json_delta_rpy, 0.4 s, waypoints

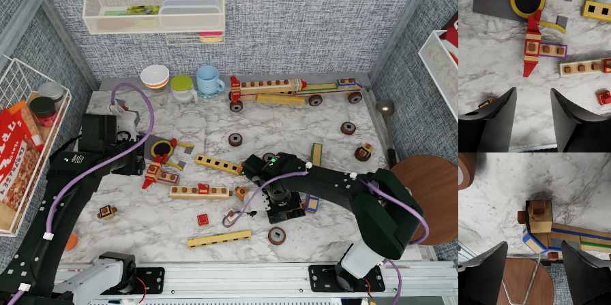R 200 -184 59, 5 -25 -97, 99 15 1, 66. L 270 272 202, 64 -9 -77, -14 -99 0, 40. Camera -117 3 859, 54 1 -84, -1 -100 -2

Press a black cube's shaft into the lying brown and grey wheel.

{"right": {"position": {"x": -0.1, "y": 4.0, "z": -9.7}, "rotation": {"roll": 0.1, "pitch": 0.5, "yaw": 1.6}, "grip": 0.77}, "left": {"position": {"x": 0.0, "y": -0.1, "z": 0.1}}}
